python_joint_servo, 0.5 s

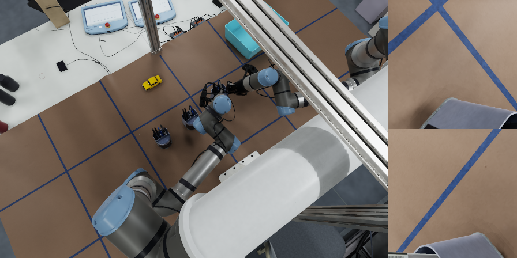R joints 29 -72 109 -61 90 121, 456 -165 132, 41 28 -87, -64 -59 -50, 14. L joints -22 -141 -85 -111 -87 -123, 453 -99 127, 38 -32 -87, 59 -63 50, 11. Camera 61 329 1361, 25 -17 -95, -56 -83 0
right.servo_j([0.508, -1.255, 1.894, -1.068, 1.575, 2.103])
right.gripper.move(0.014)
left.servo_j([-0.383, -2.459, -1.490, -1.941, -1.511, -2.142])
left.gripper.move(0.011)

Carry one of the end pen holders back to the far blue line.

right.servo_j([0.571, -1.206, 1.831, -1.056, 1.632, 2.077])
right.gripper.move(0.000)
left.servo_j([-0.434, -2.494, -1.425, -1.972, -1.556, -2.122])
left.gripper.move(0.000)
